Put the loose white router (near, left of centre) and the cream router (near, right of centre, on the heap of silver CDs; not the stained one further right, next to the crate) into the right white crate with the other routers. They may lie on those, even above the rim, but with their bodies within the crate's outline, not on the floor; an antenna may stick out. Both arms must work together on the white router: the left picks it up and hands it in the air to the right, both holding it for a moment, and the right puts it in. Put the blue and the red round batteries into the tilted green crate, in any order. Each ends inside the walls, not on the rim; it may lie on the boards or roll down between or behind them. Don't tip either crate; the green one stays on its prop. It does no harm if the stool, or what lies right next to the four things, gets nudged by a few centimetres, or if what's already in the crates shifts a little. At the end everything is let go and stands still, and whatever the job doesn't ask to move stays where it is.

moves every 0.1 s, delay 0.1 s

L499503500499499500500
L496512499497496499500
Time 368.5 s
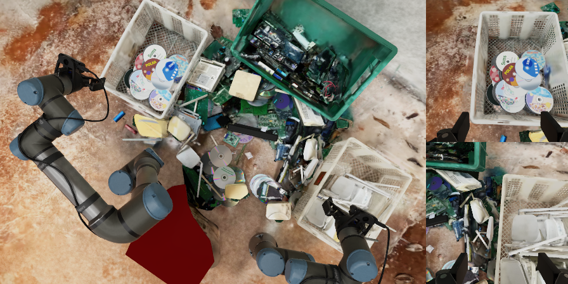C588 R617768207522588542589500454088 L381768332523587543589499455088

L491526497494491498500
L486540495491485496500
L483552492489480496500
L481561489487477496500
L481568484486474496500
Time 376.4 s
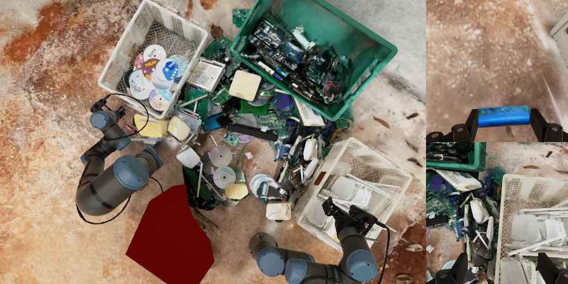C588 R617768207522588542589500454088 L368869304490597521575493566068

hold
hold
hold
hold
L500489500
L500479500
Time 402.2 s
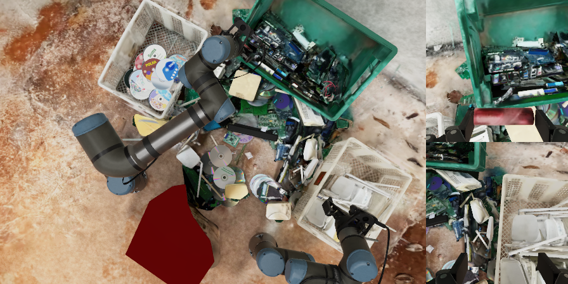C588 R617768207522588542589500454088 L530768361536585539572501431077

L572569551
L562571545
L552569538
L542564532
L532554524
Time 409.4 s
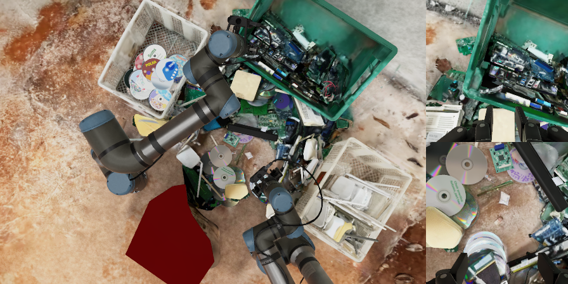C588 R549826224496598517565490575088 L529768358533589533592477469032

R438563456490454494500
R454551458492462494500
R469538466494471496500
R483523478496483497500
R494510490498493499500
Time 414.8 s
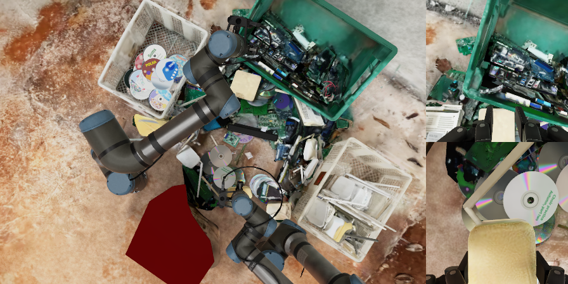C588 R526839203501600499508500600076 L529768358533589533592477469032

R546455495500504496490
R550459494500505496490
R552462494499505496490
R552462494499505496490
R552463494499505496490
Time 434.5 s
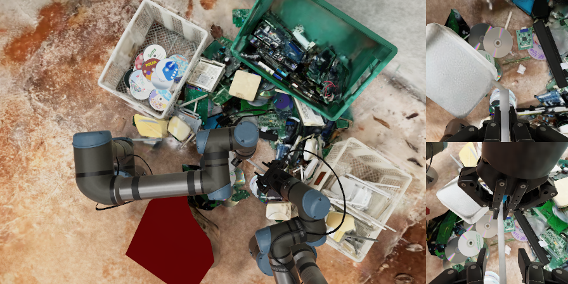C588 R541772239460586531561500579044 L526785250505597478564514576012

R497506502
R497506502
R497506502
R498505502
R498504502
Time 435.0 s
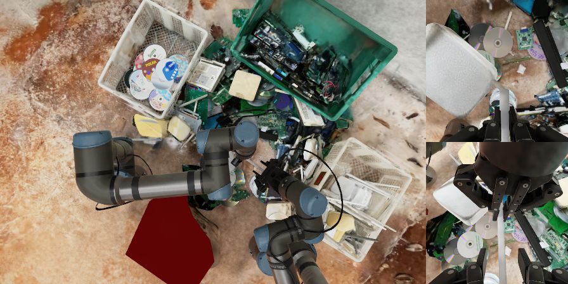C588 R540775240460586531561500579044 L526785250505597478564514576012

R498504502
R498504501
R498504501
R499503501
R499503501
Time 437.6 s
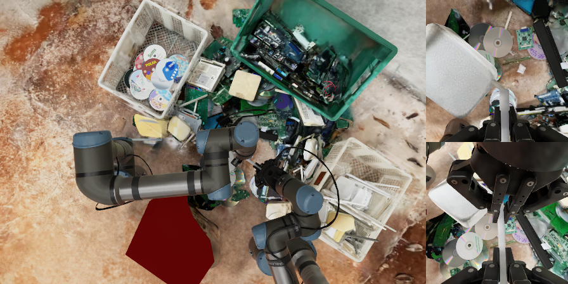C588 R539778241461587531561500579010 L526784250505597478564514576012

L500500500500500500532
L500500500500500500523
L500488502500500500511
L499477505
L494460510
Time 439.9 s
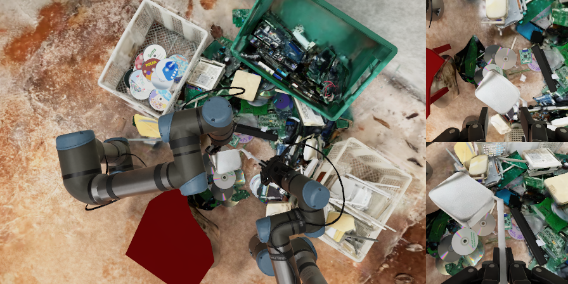C588 R546779245462588529560500580010 L504750262505597478564514576044

R558506521497497497490
R567507520497497498490
R576509518497496499490
R584510514497496500490
R591512508497496501490
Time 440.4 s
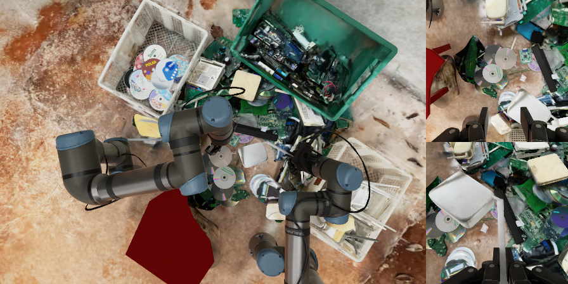C588 R575782253464590523555501583010 L504750262505597478564514576044

R596514501497497503490
R600515494498497504490
R602516487500497505490
R602517478502497506490
R600518471503498507490
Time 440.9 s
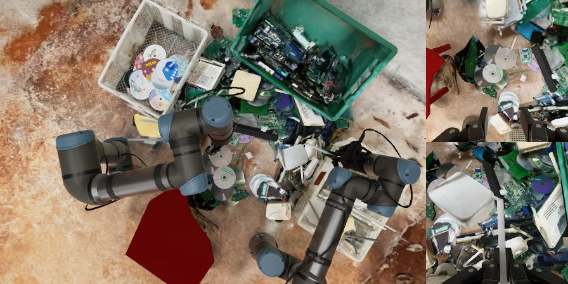C588 R620788252458589518551506586010 L504750262505597478564514576044

R596519464504499507490
R590519459505499507490
R583519455506500506490
R574517454506500506490
R564516454506501505490
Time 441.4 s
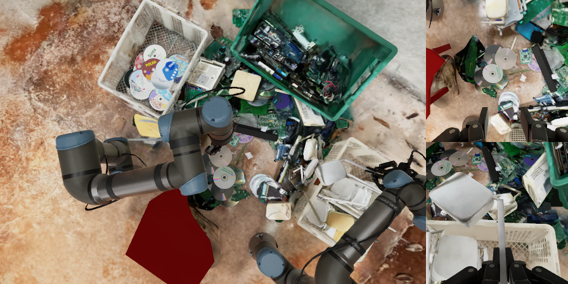C588 R662797234448582524549505587010 L504750262505597478564514576044

R553514458506500505490
R542512464505501503490
R530509473504501502490
R518506483
R507503492
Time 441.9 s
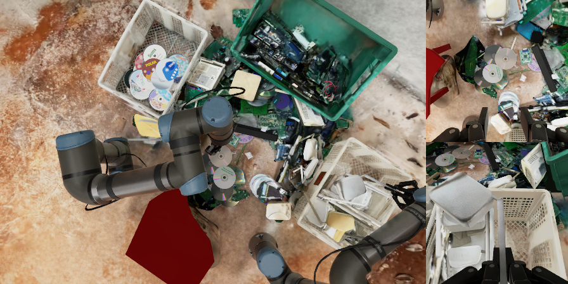C588 R682802217445577531549500587010 L504750262505597478564514576044

R502501498
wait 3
R500503499
R500506500
R500508500
R500507500
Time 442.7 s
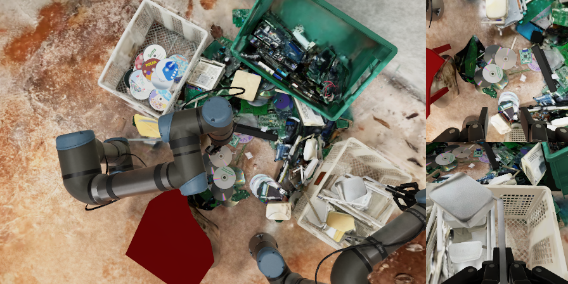C588 R684804216444577532550500587010 L504750262505597478564514576044

R500506500
R500506500
R500506500
R500506500
R500505500
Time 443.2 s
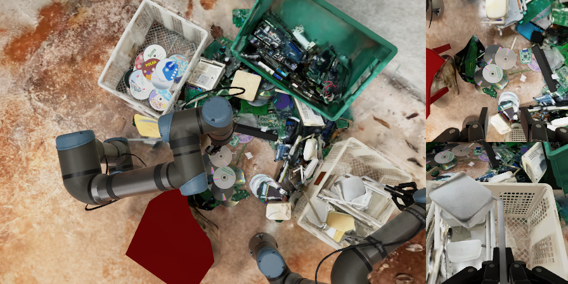C588 R684806216444577532550500587010 L504750262505597478564514576044

R500505500
R500504500
R500504500
R500504500
R500504500
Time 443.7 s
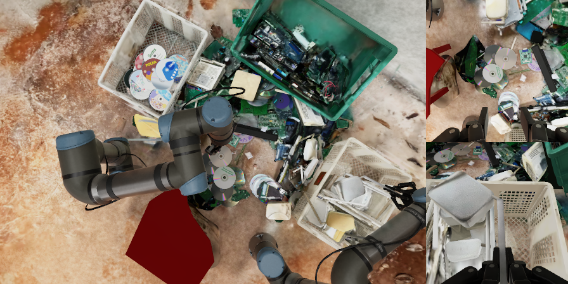C588 R684807216444577532550500587010 L504750262505597478564514576044

R500504500
R500504500
R500505500
R500504500
R500504500
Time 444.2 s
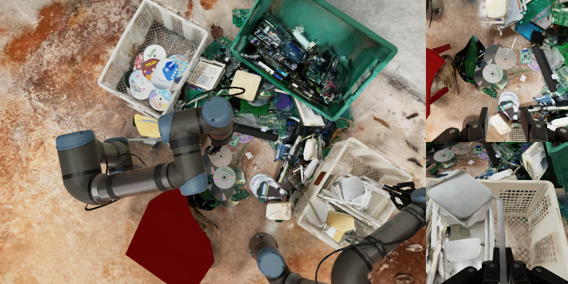C588 R684809216444577532550500587010 L504750262505597478564514576044

R500504500
R500503500
R500502500
hold
hold
R500501500500500501538
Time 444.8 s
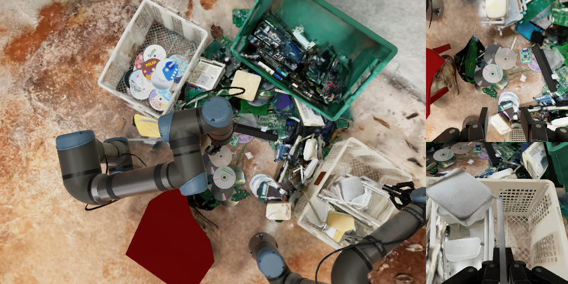C588 R684809216444577532550500587010 L504750262505597478564514576044

R500501500500500501538
R500500500500500500538
R500499500500500500525
R503489498500500500512
R505478497
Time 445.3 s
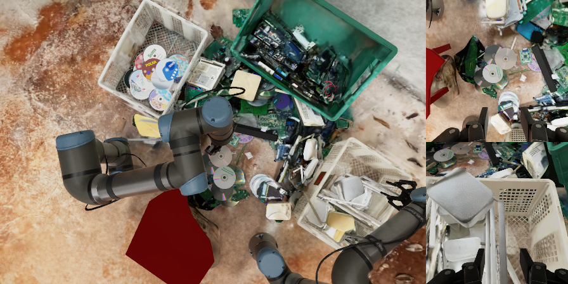C588 R684809216444576532550501587048 L504750262505597478564514576044

R509463495
R511454494
R513448493
R513448493
R510457494
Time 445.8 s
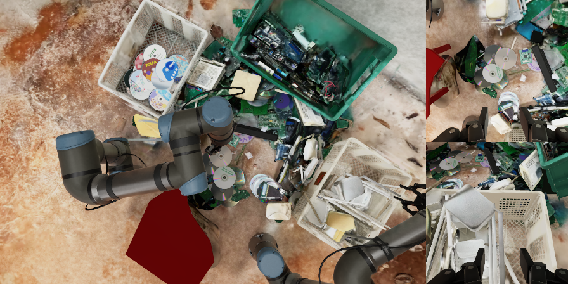C588 R688791214444576532550500587048 L504750262505597478564514576044

R508466495
R504483497
R502493499
R500500500
hold
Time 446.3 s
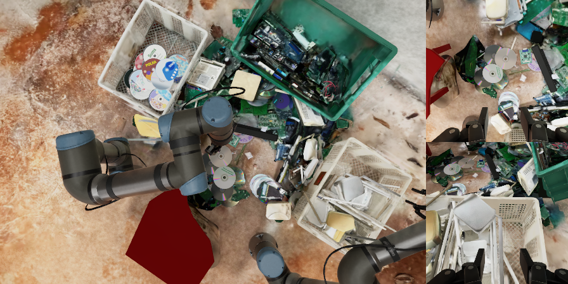C588 R691780212444576532550500587048 L504750262505597478564514576044

hold
hold
hold
hold
hold
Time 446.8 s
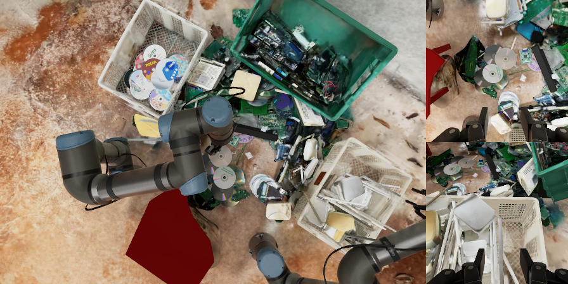C588 R691780212444576532550500587048 L504750262505597478564514576044

hold
hold
hold
hold
hold
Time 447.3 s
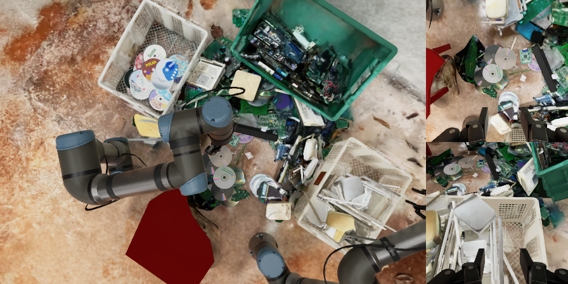C588 R691780212444576532550500587048 L504750262505597478564514576044

done
